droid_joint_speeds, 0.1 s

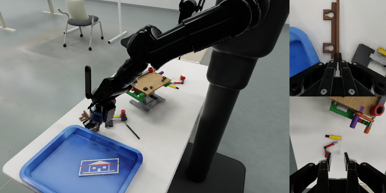R joints 104 -12 -39 106 -92 37 -2, 286 -129 205, 14 -5 -99, 98 13 14, 32. L joints -56 21 31 -35 -106 15 16, 437 363 26, 37 -15 -92, -36 -93 1, 6. Camera -76 807 677, 41 -69 -60, -86 -52 1

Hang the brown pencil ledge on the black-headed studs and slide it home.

[0.00, 0.00, 0.00, 0.00, 0.00, 0.00, 0.00, 0.64, -0.01, -0.03, 0.02, 0.03, 0.02, 0.02, 0.00, 1.00]
